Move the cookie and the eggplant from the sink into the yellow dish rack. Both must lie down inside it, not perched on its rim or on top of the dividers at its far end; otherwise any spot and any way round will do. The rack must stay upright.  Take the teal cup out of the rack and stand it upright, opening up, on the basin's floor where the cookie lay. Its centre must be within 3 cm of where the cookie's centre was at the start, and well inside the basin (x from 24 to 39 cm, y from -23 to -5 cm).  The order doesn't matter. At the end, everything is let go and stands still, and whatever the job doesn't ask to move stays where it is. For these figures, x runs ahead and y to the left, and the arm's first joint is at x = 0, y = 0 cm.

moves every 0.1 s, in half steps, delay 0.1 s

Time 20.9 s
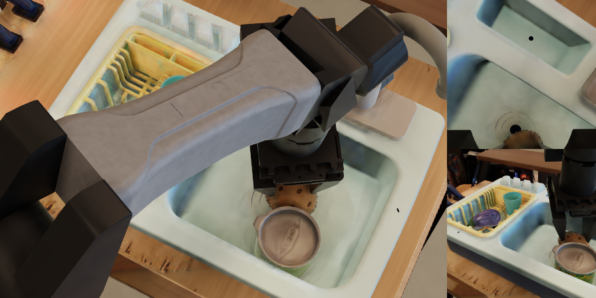C567 R518688315499599516600500507035

R497468508499504494500
R495462510499504492500
R495460512499504492500
R495456512501504490500
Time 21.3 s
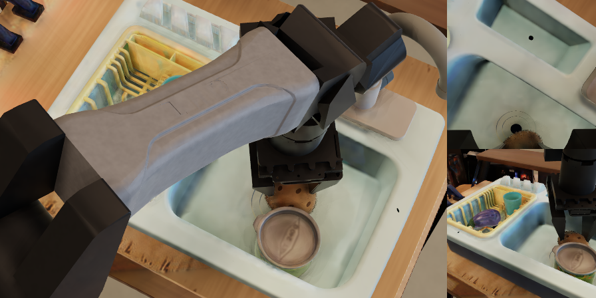C567 R518687315500599515600499506035

R495454512501506490500
R495454510503506490500
R497450512503504490500
R497446514503504488500
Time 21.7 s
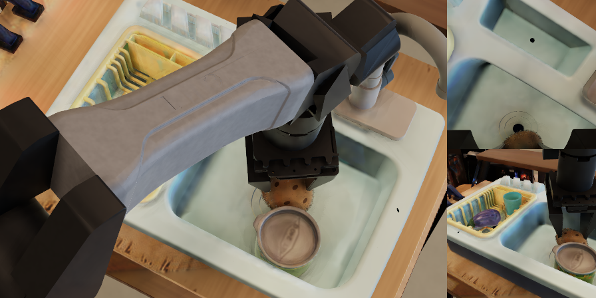C567 R517686316500599513600499505035

R497448514503504488500
R497454512503504488500
R497458508503504490500
R499462506503504492500
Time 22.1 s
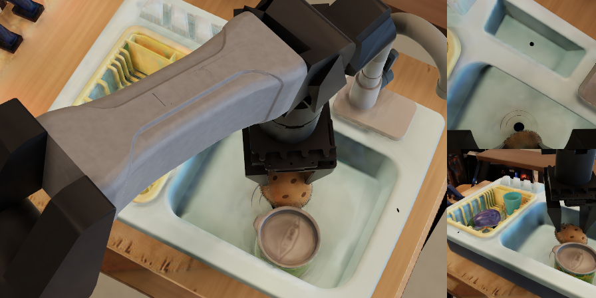C567 R516684317502599513600497504035

R499462508503502492500
R499462508505502492500
R501468508505502492500
R500478504
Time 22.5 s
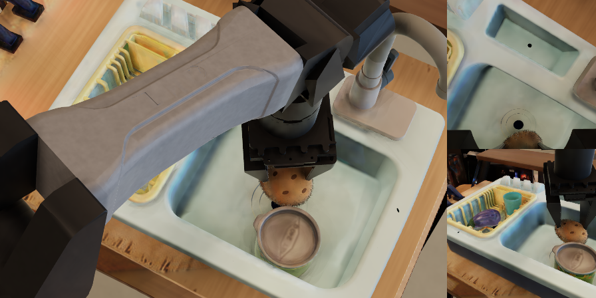C567 R516681317504599514600495503035

R500494500
R498504498
R498506498
R498506500
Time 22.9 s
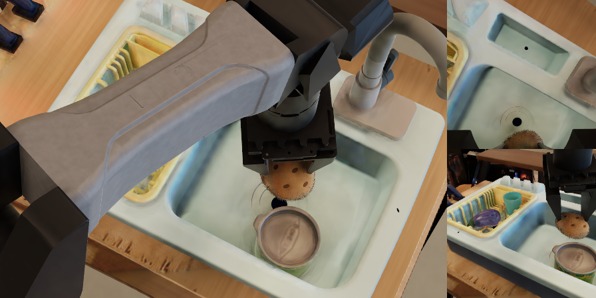C567 R517679317507599515600493502035

R498506500
R498506500
R500506500
R500506500
R500506500
R500506500
R500506500
R498506500
R500506500
R500506500
R500506500
R500504500
R498504500
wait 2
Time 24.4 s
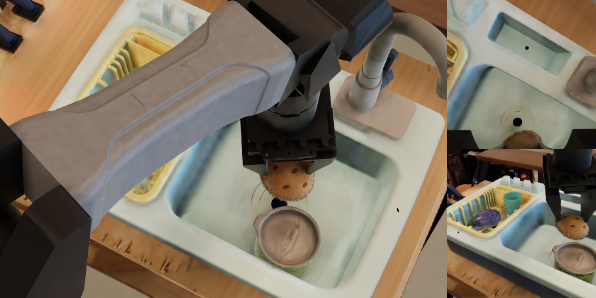C567 R516679317506599515600494502035

hold
R479494506
R459486514
R425470525
R403452530
R385440528505510494500
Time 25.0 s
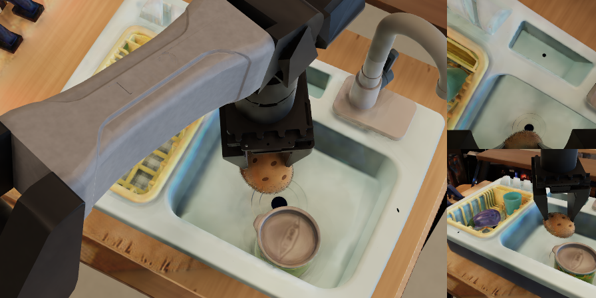C567 R509680321504599513600495506035

R379438523507518493500
R376456513505528490500
R377470509505536488500
R394498501503534490500
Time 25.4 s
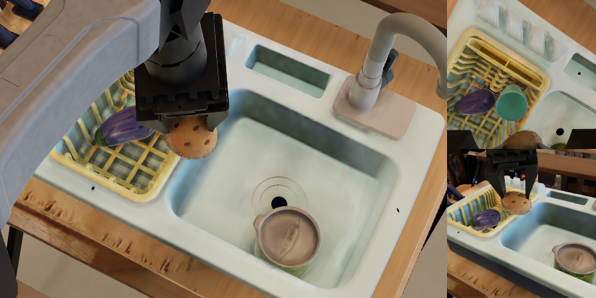C567 R489673327508599515600492504035

R412516498505528492500
R451542492507522493500
R479558490509518493500
R502552496513514493500
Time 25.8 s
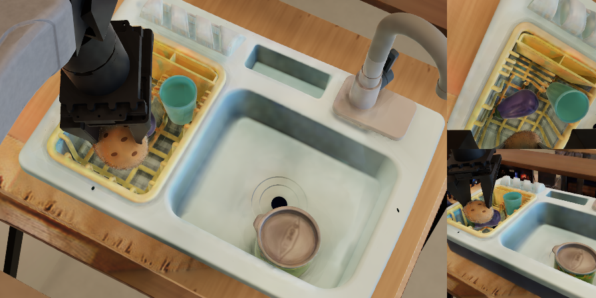C567 R473679325510599511599490497035

R513540507515510493500
R517520512515508493500
R515510511514506495500
R515498509512506495500
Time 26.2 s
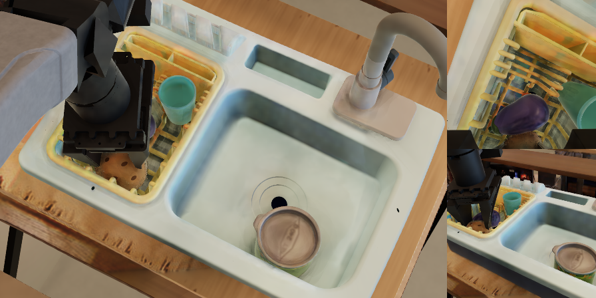C567 R473689323511599512599489494035

R513492507510504495500
R511486507510504495500
R511484507509504495500
R511484507508504497500
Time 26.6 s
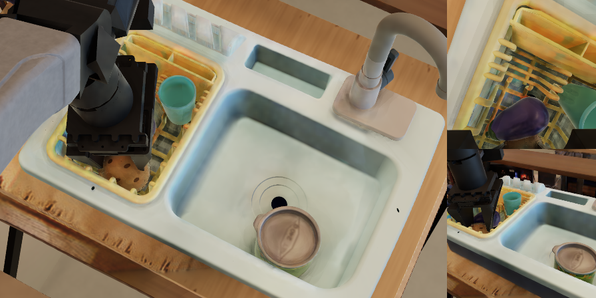C567 R473689323512599512599489493035

R511484507508504497500
R509486507508504497500
R505488507506502497500
R502494504
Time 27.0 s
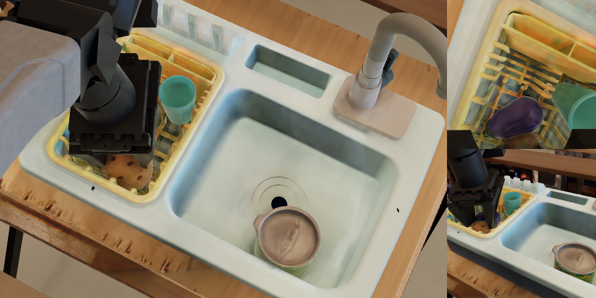C567 R475688324513598515599488492035

hold
hold
hold
R500500500500500500527
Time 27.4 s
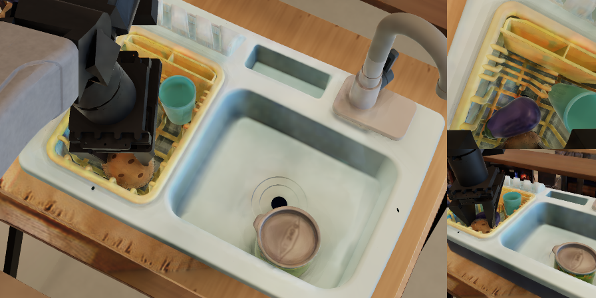C567 R475688324514598516599487491035

R500498500500500500528
R500498500500500500519
hold
R499482506
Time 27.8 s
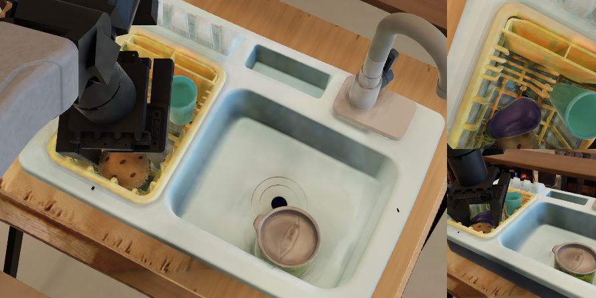C567 R475688324514598516599487491063

R499464512500498500500
R500430522504490502500
R500408528504482504500
R502402528505470509500
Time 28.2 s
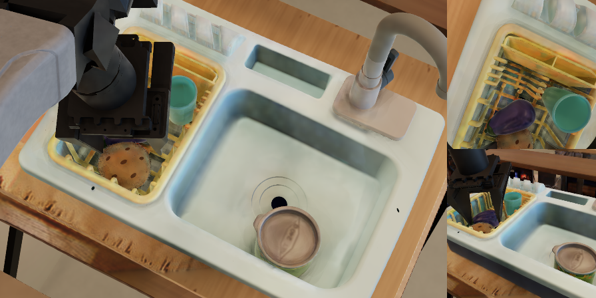C567 R476681327515597520599486491062

R500406522503460510500
R511424517501452514500
R521438514499448516500
R533464515498446518494
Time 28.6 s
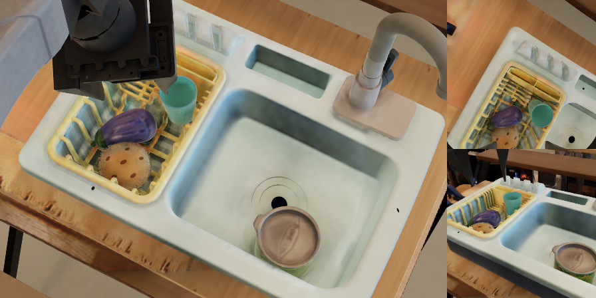C567 R479663335511594531599487504062

R535482517498442520494
R527512514498442520500
R519532516500440522500
R503546510502448520500
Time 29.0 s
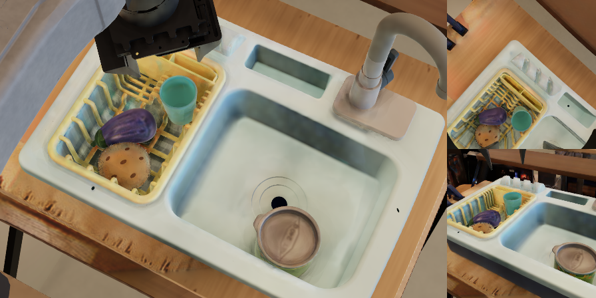C567 R488659339497594535596493528057

R497550512502454518500
R491536509503468512500
R487530507501478510500
R489524507499486508500
